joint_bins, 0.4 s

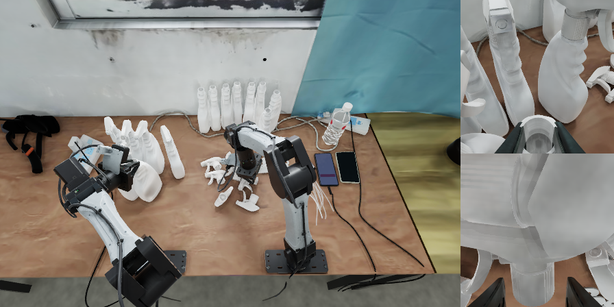R joints 28 117 83 -69 10 -38, 299 -105 40, -12 -25 -96, 92 -40 -1, 42. L joints 45 55 45 -44 55 47, 254 290 219, 81 -34 -47, -37 -93 3, 20. Camera -153 -7 899, 55 -1 -84, -1 -100 1

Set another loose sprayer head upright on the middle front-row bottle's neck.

127 129 120 137 128 128 110 129 129 126 130 129 129 0
